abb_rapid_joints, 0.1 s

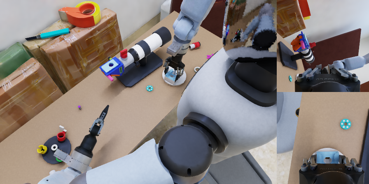R joints -118 -70 32 116 67 1 -8, 309 -212 491, -4 18 -98, 99 12 -2, 56. L joints 156 25 -57 -93 -133 -8 79, 341 165 648, 34 -93 14, -33 2 94, 19. Camera -15 357 1415, 36 -37 -86, -72 -70 0
T_ROB_R: MoveAbsJ [-118.1,-69.5,32.3,115.9,66.9,0.9,-8.0], vmax, fine, tool0;
T_ROB_R: g_MoveTo 56.4;
T_ROB_L: MoveAbsJ [155.9,25.2,-57.3,-93.4,-133.4,-8.0,79.1], vmax, fine, tool0;
T_ROB_L: g_MoveTo 18.7;

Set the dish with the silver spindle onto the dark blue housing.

T_ROB_R: MoveAbsJ [-116.8,-69.4,32.1,116.6,67.0,0.9,-8.7], vmax, fine, tool0;
T_ROB_R: g_MoveTo 15.4;
T_ROB_L: g_MoveTo 18.5;
